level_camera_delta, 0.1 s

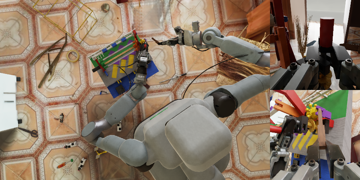R 151 1076 341, -84 53 3, 49 75 44, 10. L 64 1061 335, 14 0 99, 99 -1 -14, 15. Camera 1533, 0 100 5, 100 0 0

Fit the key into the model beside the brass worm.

R500500499515497501490 L500500500500500500497
